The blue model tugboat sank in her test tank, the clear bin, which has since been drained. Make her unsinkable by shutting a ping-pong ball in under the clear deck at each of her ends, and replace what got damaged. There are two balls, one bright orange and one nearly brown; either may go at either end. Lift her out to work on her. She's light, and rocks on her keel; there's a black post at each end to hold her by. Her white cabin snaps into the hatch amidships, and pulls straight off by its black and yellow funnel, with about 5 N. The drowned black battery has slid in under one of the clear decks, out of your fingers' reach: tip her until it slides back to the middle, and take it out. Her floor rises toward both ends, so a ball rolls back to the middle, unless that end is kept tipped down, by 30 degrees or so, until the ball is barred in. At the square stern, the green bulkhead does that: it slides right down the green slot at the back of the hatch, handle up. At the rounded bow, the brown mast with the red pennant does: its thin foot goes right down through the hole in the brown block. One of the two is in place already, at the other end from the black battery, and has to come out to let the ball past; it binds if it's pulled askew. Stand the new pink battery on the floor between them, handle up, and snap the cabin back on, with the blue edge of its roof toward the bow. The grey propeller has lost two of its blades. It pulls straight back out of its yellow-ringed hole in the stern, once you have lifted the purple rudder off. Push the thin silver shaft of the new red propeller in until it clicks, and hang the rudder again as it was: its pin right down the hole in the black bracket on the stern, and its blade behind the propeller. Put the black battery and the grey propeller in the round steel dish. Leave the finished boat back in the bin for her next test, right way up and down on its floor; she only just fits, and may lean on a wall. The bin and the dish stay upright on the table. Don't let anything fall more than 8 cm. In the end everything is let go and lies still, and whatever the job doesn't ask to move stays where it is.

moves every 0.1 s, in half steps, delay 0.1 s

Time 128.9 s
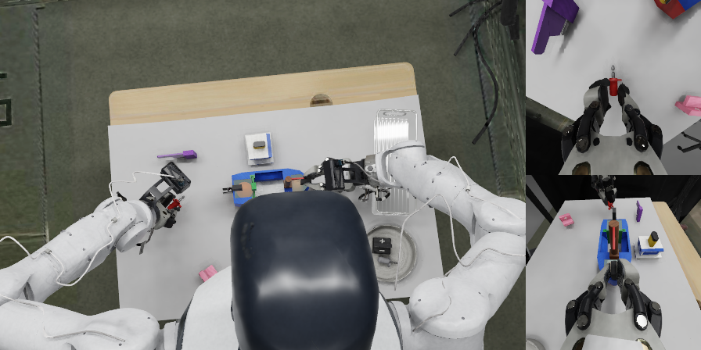C581 R525884304407534491490501600010e612801267 L448897291533591526569496428013e389784232

L535512516509534487490
L533512516507534486490
L531512514507532488490
L533510518509532489490
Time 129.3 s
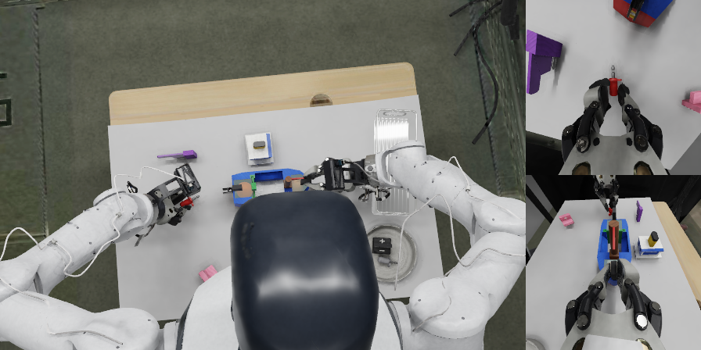C581 R525884304407534491490501600010e612801267 L455899293548586520548494412013e393787237

L535512516509534487490
L535512516509534487490
L533512516509532489490
L531508514507524492490
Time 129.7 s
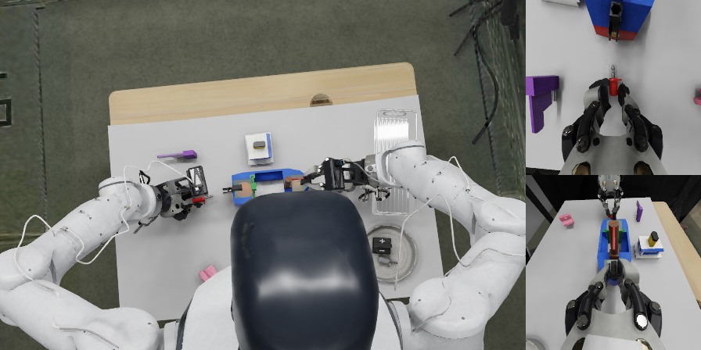C581 R525884304407534491490501600010e612801267 L463901295560579512524497403013e398791243

L527506512504516494490
L523504510504512496490e519516509
L518502507502508496490e516514505
L516500505502504496490
